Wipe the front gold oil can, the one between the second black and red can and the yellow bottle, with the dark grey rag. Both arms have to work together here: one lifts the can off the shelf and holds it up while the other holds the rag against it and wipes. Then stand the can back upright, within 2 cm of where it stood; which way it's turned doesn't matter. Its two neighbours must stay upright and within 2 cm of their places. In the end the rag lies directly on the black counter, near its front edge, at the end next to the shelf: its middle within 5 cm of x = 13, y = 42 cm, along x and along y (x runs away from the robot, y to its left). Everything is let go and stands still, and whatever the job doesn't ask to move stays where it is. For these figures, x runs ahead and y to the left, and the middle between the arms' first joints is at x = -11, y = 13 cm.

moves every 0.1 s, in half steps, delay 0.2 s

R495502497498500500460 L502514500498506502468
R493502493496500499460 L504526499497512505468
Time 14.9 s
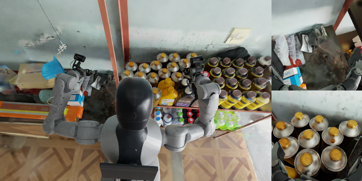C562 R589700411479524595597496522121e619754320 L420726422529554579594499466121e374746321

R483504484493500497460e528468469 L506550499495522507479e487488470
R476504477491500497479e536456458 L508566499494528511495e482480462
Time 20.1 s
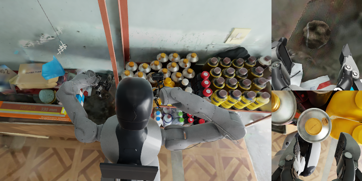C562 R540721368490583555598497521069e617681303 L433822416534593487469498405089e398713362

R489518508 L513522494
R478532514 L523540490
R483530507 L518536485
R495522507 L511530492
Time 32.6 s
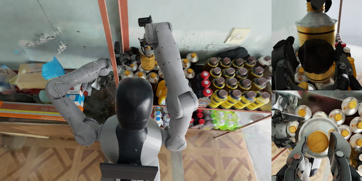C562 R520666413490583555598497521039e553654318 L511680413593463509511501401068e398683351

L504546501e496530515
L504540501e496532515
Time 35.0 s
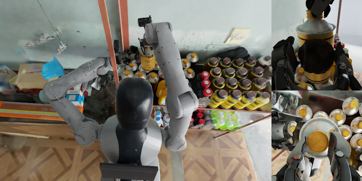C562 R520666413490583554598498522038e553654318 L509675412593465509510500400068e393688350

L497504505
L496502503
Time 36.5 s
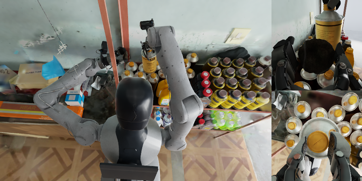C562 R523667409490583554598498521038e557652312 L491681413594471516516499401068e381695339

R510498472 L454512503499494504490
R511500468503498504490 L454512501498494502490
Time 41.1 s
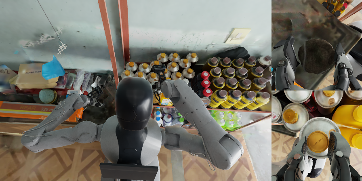C562 R536710373482581556597508521038e591663272 L436792382549581533562494422067e367720292

R498528500 L494560477488496516490
R500534500e518506513 L497570468487498518490
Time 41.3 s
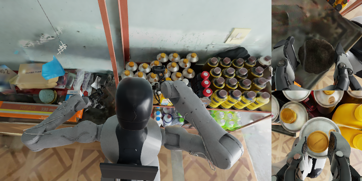C562 R536711373481581556597508521038e591663272 L435796380545583532563495423067e366719295

R500522500e518504513 L499546478492500511490
R496522501 L500546478491500509490
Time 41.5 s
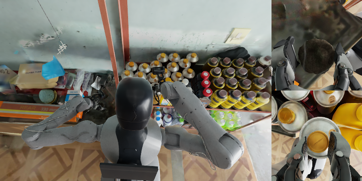C562 R537715373482581556598508520038e592663273 L434803378539587529565497424067e366719297

R496528501 L495560481492496511490
R498534498 L496572472490498514490
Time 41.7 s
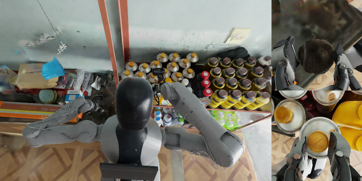C562 R537717374481581556597508521038e594664274 L434807376536589527565497424067e366718301

R498522498 L499546480493500509490
R498522500 L501546484
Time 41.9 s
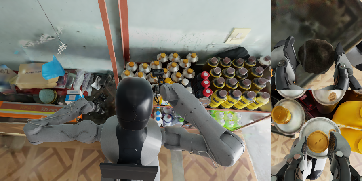C562 R536719374481581556597508521038e594664274 L433813375532591526566498425067e366718304

R498526502 L498556490498500502490
R500530498 L497560482495498505490
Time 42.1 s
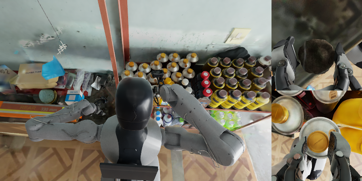C562 R536722374481581556597508521038e594664275 L433818373530592525566499425067e366718309

R500518498 L500536488
R500514498e512504510 L503530491
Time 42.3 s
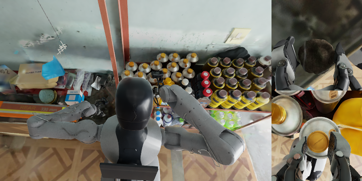C562 R536725374481581556597508521038e595664276 L433825372528593524567499426067e367719312

R498514500e512504512 L501530496
R496514499 L501530492
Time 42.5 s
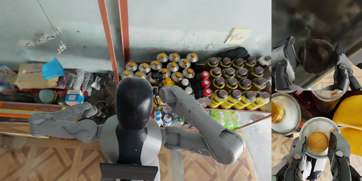C562 R537726374481581556597508521038e595664276 L433827371528593523567498426067e367719314

R498512498 L499524494
R498508500 L499520496
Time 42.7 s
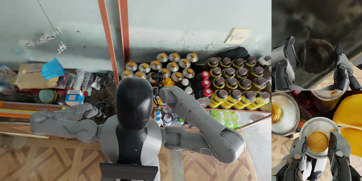C562 R537728374481581556597508521038e596664277 L433830370528593523567498426067e367719316

R498506500 L500516498
R498506500 L501514496
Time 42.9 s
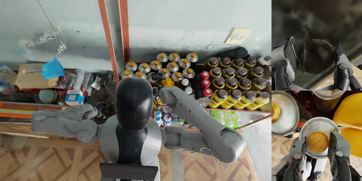C562 R536729374481581556597508521038e596664277 L433832370528593523567498426067e368720318

R500506500 L501514496
R500506500 L502514498
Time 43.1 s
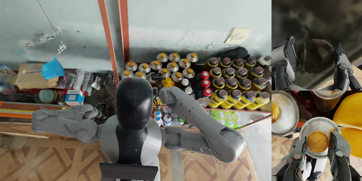C562 R536729374481581556597508521038e596664278 L433834370528593523567498426067e368720319

R498506500 L500514498e500510502
R498504500 L500508498e500510498
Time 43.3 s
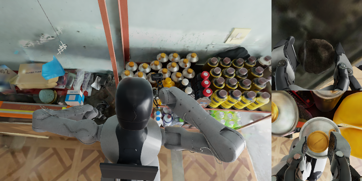C562 R536730374481581556597508521038e597664278 L433835369528593523567498426067e368721320

L500504498
hold
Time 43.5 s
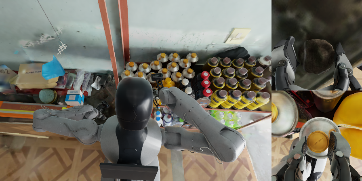C562 R536730374481581556597508521038e597664278 L433836369528593523567498426067e368721320

hold
hold
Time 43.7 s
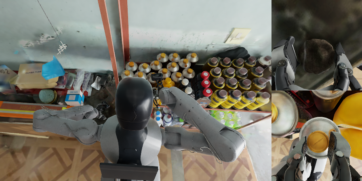C562 R536730374481581556597508521038e597664278 L433836369528593523567498426067e368721320

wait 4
R500500498500500500530 L500500500500500500534
R500500500500500500530 L500500500500500500534
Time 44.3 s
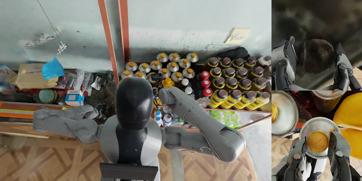C562 R536730374481581556597508521038e597664278 L433836369528593523567498426067e368721320

R503480493500500500526 L500478500500500500528
R504460489500500500508 L500454498500500500509
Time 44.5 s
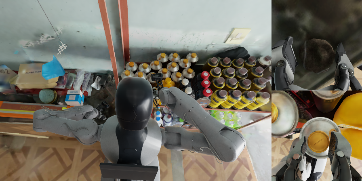C562 R536730374481581556597508521051e597664278 L433836369528593523567498426081e368721320

R506428489 L493424497
R508408487 L487406492
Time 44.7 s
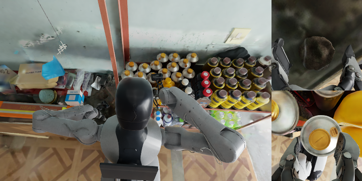C562 R536728373481581555597508521067e597664277 L433834369528594522567498426099e368721318

R507420491e510512486 L485422496
R503442493e512510496 L490444500
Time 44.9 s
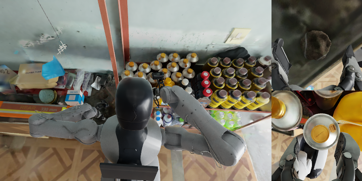C562 R537721371481582555597508521067e597665274 L432826367528594521567497425099e367719310

R499474496 L494472499
R502490502 L498490502
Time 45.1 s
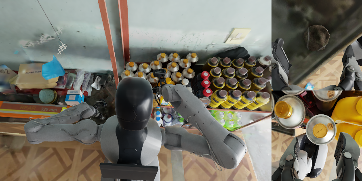C562 R538713370481581556597508521067e598667273 L430817366528593522567498426099e366718302

hold
hold
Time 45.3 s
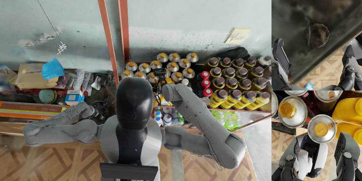C562 R538712370481581556597508521067e598667273 L430816367528593523567498426099e366717300

hold
hold
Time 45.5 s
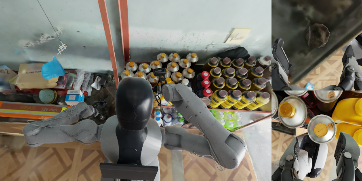C562 R538712370481581556597508521067e598667273 L430816367528593523567498426099e366717300

hold
hold
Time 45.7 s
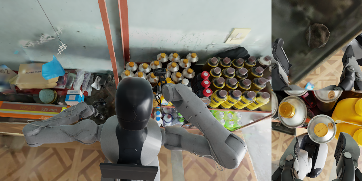C562 R538712370481581556597508521067e598667273 L430816367528593523567498426099e366717300

hold
hold
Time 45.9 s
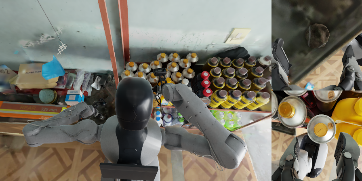C562 R538712370481581556597508521067e598667273 L430816367528593523567498426099e366717300

hold
hold
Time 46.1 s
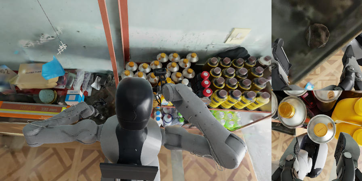C562 R538712370481581556597508521067e598667273 L430816367528593523567498426099e366717300

hold
hold
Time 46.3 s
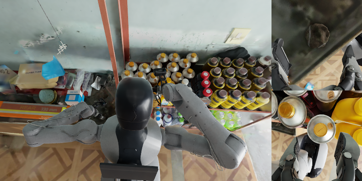C562 R538712370481581556597508521067e598667273 L430816367528593523567498426099e366717300

done
